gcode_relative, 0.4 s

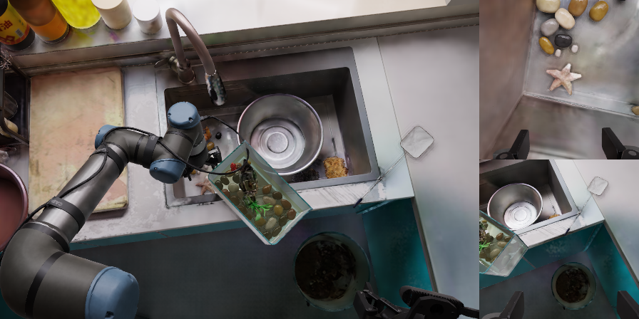R 377 -367 414, 48 0 -88, -1 -100 0, 88. L 609 91 -22, -21 -12 -97, 56 -83 -2, 74. Camera 362 -83 1216, 24 5 -97, 21 -98 0

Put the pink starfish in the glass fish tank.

T2 G91 G1 X-10.3 Y-4.7 Z-96.1 A0.6 B-0.6 C-5.0 S73.2
